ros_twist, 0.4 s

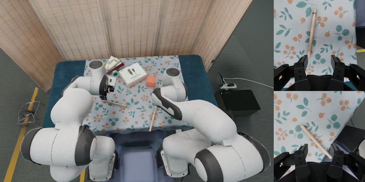R 295 -187 209, -4 0 -100, -86 -51 4, 50. L 368 207 217, 0 0 -100, -99 13 0, 50. Camera -166 21 1175, 50 -3 -86, -5 -100 0

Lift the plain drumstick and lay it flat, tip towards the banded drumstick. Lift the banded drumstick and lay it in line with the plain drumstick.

right_twist: {linear: {x: -0.042, y: 0.084, z: -0.180}, angular: {x: 0.01, y: 0.03, z: 0.93}}
right_gripper: {position: 0.050}
left_twist: {linear: {x: 0.054, y: -0.062, z: -0.191}, angular: {x: 0.01, y: 0.01, z: -0.23}}
left_gripper: {position: 0.050}
